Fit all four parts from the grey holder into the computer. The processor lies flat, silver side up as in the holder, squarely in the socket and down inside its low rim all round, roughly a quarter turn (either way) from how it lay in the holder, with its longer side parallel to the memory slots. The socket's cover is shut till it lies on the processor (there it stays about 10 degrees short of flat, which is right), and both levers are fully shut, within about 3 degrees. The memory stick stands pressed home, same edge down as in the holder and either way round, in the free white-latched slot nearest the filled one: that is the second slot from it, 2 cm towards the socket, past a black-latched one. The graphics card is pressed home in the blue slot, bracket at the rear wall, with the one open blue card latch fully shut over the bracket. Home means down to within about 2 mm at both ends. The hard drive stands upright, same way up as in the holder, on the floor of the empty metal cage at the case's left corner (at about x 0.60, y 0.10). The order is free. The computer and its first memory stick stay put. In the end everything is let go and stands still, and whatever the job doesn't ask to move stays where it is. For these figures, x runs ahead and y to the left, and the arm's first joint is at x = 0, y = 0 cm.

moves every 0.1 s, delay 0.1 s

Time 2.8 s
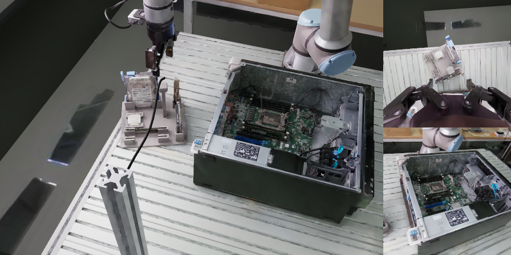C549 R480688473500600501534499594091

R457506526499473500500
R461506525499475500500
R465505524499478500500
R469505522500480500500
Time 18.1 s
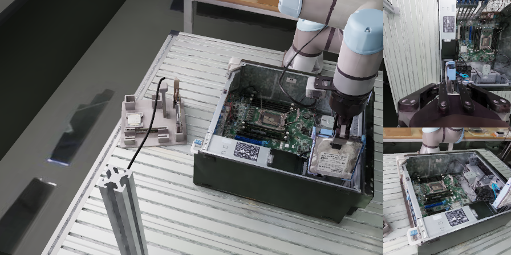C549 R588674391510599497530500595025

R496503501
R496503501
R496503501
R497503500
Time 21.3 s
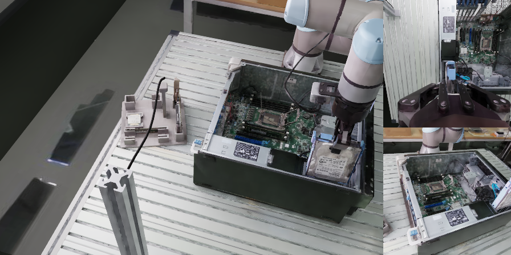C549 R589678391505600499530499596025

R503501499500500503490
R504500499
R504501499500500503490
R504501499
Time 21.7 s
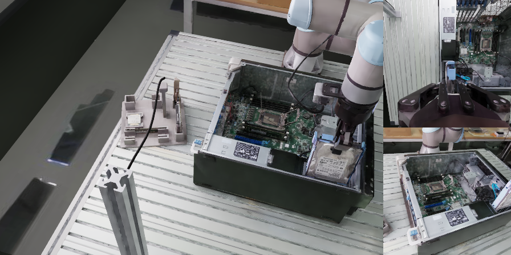C549 R590678391502600500530500596025

R504501499501500503490
R503500499
hold
hold
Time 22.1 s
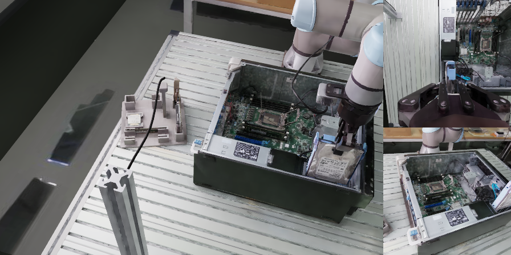C549 R591679391500600500529500596025

hold
hold
hold
hold
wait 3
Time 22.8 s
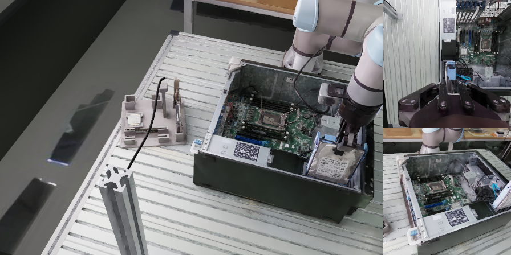C549 R591679390500600501530500596025

R499518499
R498557497
R499595499
R500605501
R501585503
R501557504
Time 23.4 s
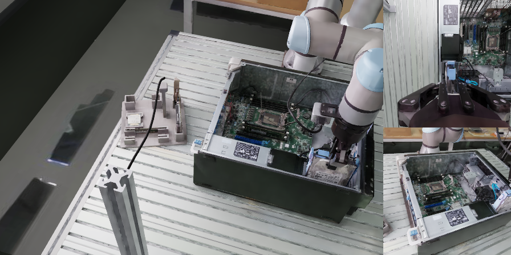C549 R590696390500600500530500596025

R501532503
R500516502
R500508501
R500504501
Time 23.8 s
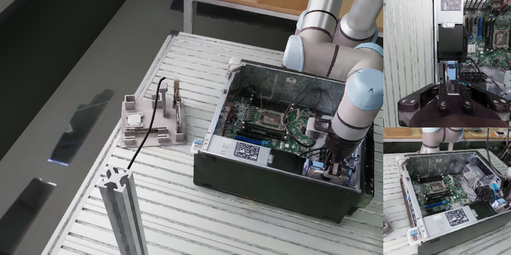C549 R591706390500600500530500596025

hold
hold
R500498500
R500497500
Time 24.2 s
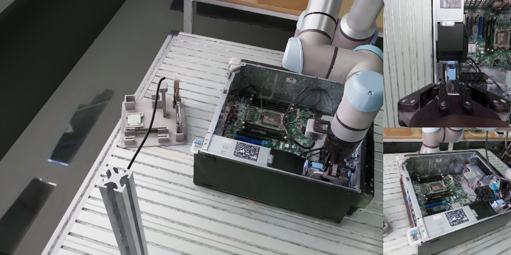C549 R591708390500600501530500596025

R500497500
R500497500
R500497499
R500498499
hold
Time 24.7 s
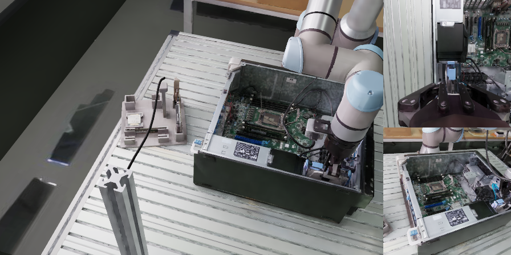C549 R591707391500600501530499596025

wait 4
R500502500
R500503500
R500504500
R500505501
R500505501
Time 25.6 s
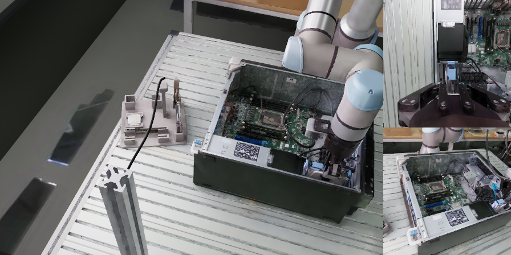C549 R591707390499600500530500596025

R500506501
R500506501
R500506501
R500506501
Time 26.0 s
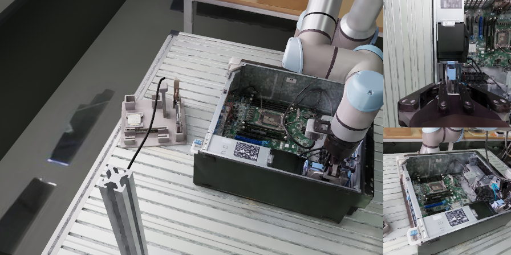C549 R591708390499600500530500596025

R500506501
R500506501
R500506501
R500505501501500500514
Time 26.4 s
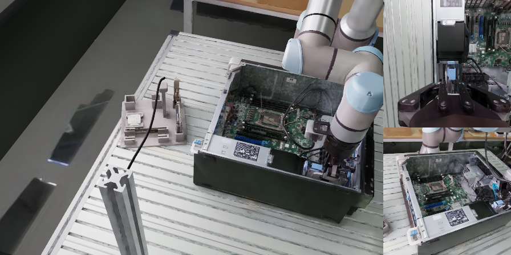C549 R591708390499600500530500596025

R500504501501500500511
R500503501501500500511
R500503501501500500511
R500502501500500500511
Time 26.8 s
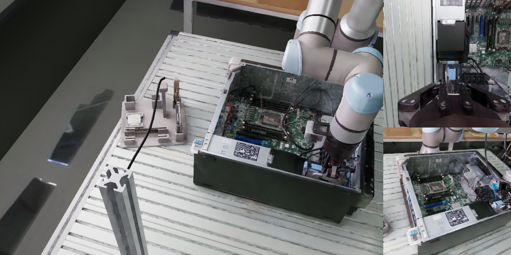C549 R591709390499600500529500596031

R500502501
hold
hold
hold
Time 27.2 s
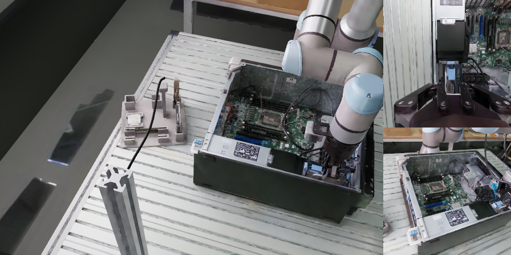C549 R591709390499600500529500596036

hold
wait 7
R500493500
R501488500
R501482500
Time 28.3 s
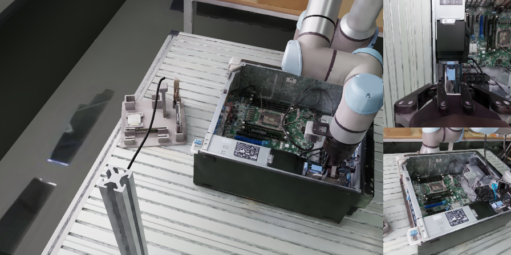C549 R591709391499600500530500596036

R500478499
R500475498
R500474498
R500474498
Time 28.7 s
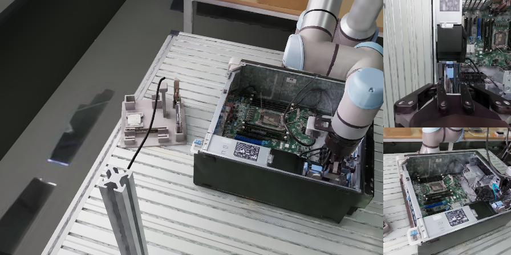C549 R591705391500600501530499596036

R500476498
R500476498500500500520
R500476498500500500520
R500475498500500500520
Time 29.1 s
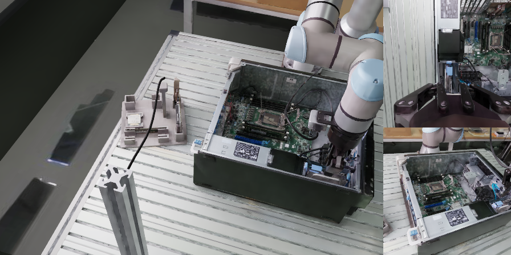C549 R591699391500600501530499596036

R500474498500500500520
R500479498499500500512
R500485498
R500490498
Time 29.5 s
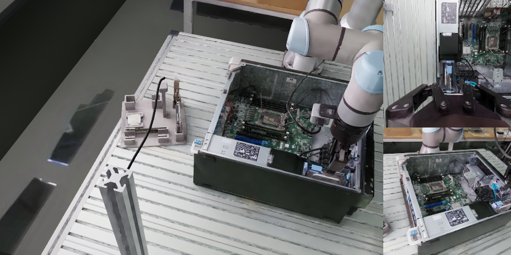C549 R591694391500600501530499596056

R500494498
R500496498
R499498499
hold
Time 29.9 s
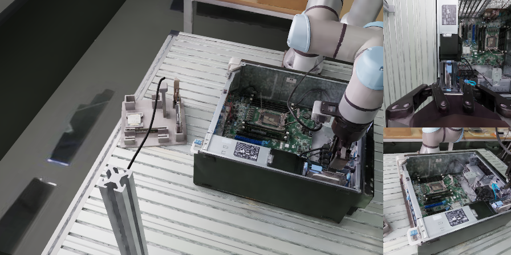C549 R591692391500600501530500596056

hold
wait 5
R493501500501502500500
R471501501501507500500
R437502503501514500500
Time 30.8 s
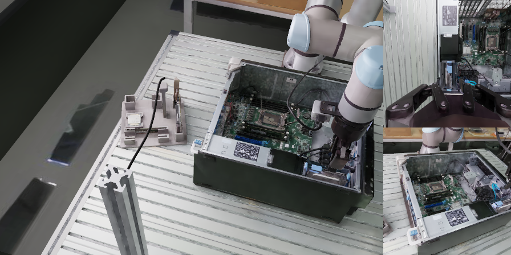C549 R590692390500600500530500595056

R395502508500523500500
R354503519500532500500
R376503519500527500500
R351503534500533500500
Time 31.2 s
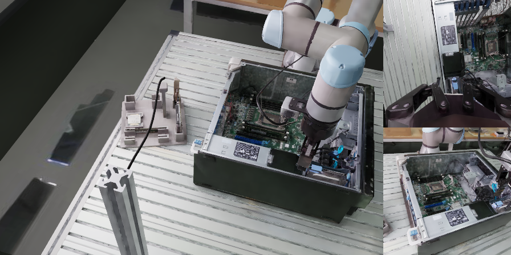C549 R569692392500600500545500589056

R389503529500524500500
R361504548500531500500
R394503539500524500500
R363504563500532500500
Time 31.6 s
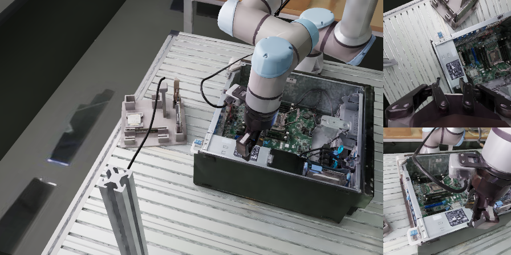C549 R538693400500600500565500576056

R395503551500525499500
R368504577500532499500
R400503562500524499500
R378504589500530500500
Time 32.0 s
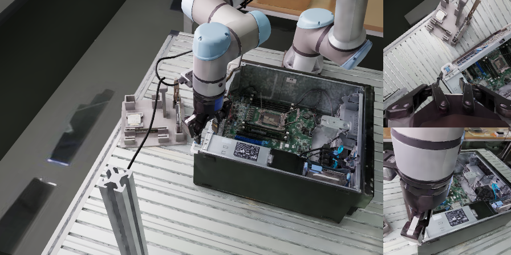C549 R509694413500600500581500559056

R408503571500523500500
R393504594500529500500
R420503574500522500500
R411504593500526500500
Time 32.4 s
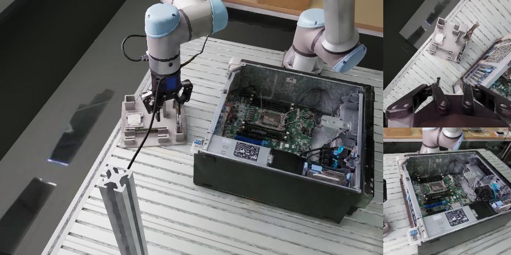C549 R483695432500600500592500540056

R412504602500527500500
R431504583500522500500
R438504581500520500500
R454503564500516500500
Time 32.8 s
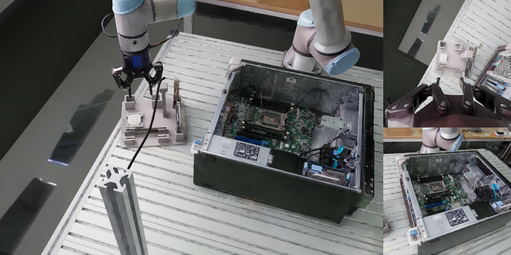C549 R463695454500600500598500520056

R469502545500511500500
R481501528500507500500
R490501515500504500500
R495501507
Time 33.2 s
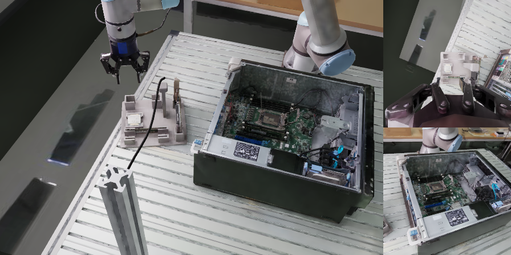C549 R455696466500600500600500510056

R497501503
hold
hold
hold
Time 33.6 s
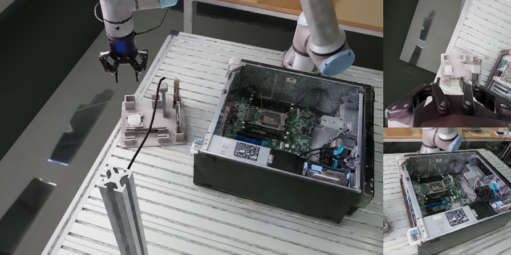C549 R454696468500600500600500508056

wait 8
R498513500
R495547499
R493590499
R496627500
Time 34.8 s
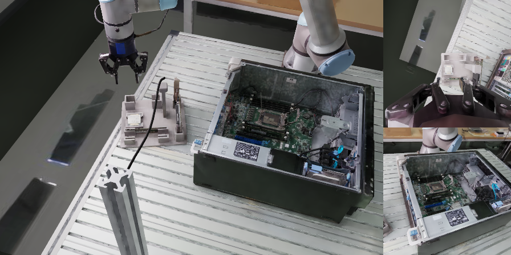C549 R453700467500600500600500509056

R498609500
R504612502
R507592502
R507567502
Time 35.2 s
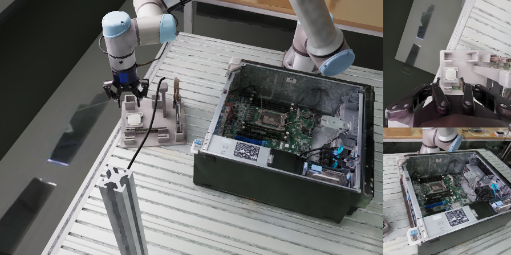C549 R452727467500600500600500509056

R505544502
R503524501
R502512501
R501506501
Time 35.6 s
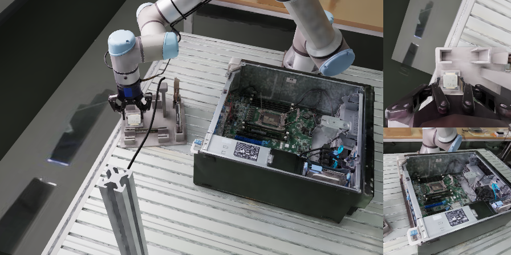C549 R454739467500600500600500509056

R500503501
hold
hold
hold
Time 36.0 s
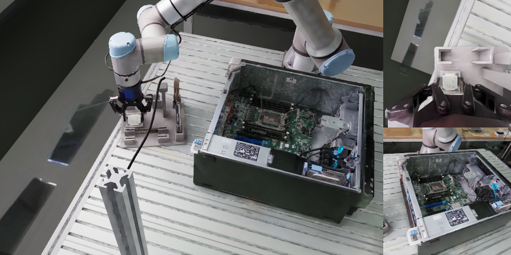C549 R454741467500600500600500509056

R500498500
R500498500
hold
R499498500
R499498500
R499498500
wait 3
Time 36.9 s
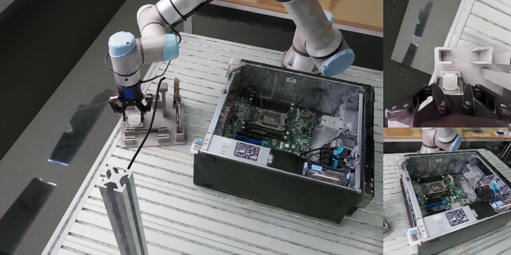C549 R454740468500600500600500509056

hold
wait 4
R500500500500500500460
R500500500500500500460
R500500500500500500460
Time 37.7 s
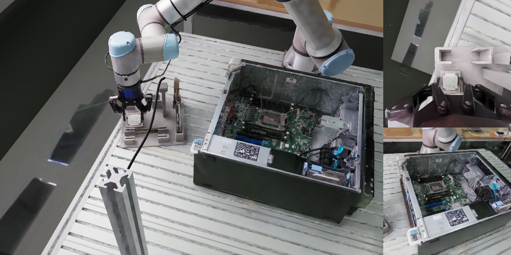C549 R454740468500600500600500509056

hold
R500500500500500500460
R500500500500500500460
R500500500500500500460
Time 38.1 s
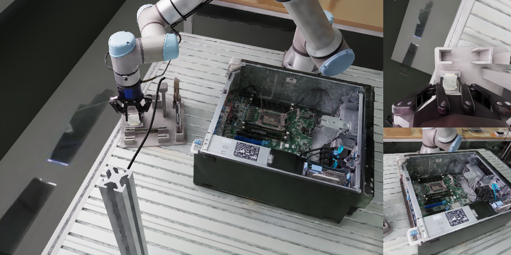C549 R454740468500600500600500509040

R500500500500500500460
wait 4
R500495500
R500490500
R500490500
R500491500
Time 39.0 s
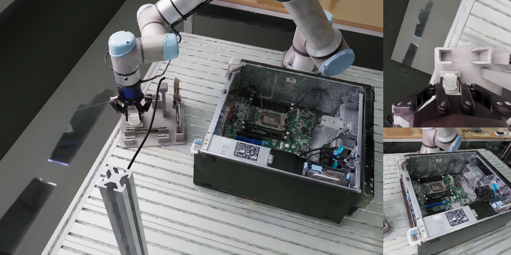C549 R454740468500600500600500509040

R500494500
R500496500
R500498500
hold
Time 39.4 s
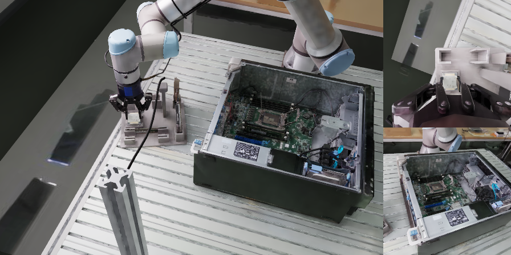C549 R454738468500600500600500509040

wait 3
R498487499
R494456498
R492414498
R495377499
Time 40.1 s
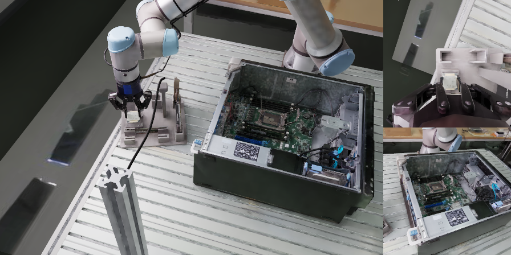C549 R453734467500600500600500509040

R497393500
R504387501
R508407502
R507432502
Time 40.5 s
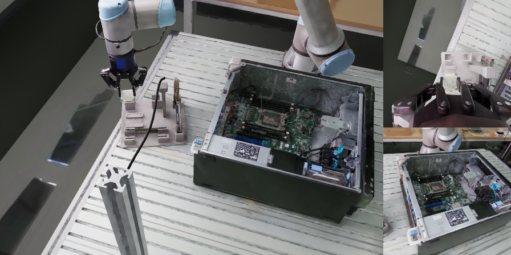C549 R452708467500600500600500509040

R506456501
R503476501
R502489500
R501495500
